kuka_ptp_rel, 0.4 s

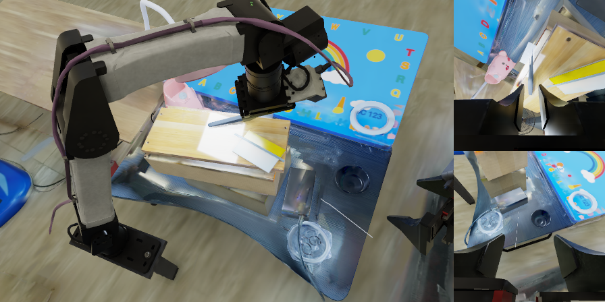R joints -31 101 43 -57 -71 -116, 248 -251 155, 38 88 -30, 92 -39 0, 86. L joints -40 117 103 -72 -14 22, 322 75 220, 21 14 -97, -85 -46 -25, 25. Camera -34 -135 761, 40 34 -85, 37 -91 -19

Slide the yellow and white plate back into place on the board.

R: GRIP(87.0)
L: PTP_REL {A1 -5.31, A2 -5.87, A3 -2.44, A4 -4.51, A5 -0.33, A6 -5.34}
L: GRIP(24.9)
